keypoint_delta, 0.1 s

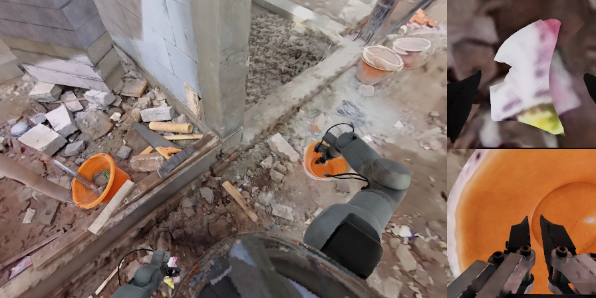R 540 1089 588, -8 98 18, 76 -6 65, 11. L -275 1222 64, 3 98 18, 98 0 -18, 92. Camera 1235, 0 85 53, 100 0 0

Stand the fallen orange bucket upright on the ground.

R501499500508500508491501494 L499507499500500500500500500
